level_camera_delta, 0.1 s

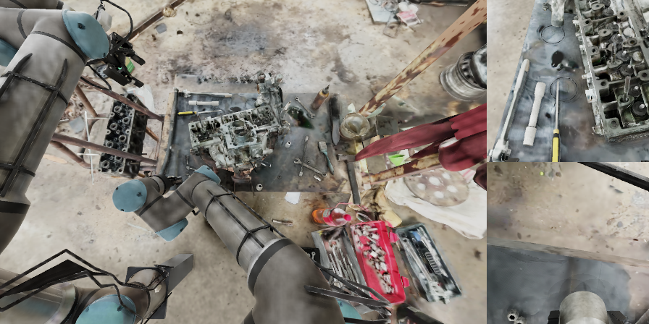R -289 746 158, -5 94 33, -99 0 -15, 38. L -325 486 460, 48 88 6, 12 0 -99, 87. Camera 792, 2 95 31, 100 -2 0

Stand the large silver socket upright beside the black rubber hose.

R498504499500500500462 L500500500500500500501
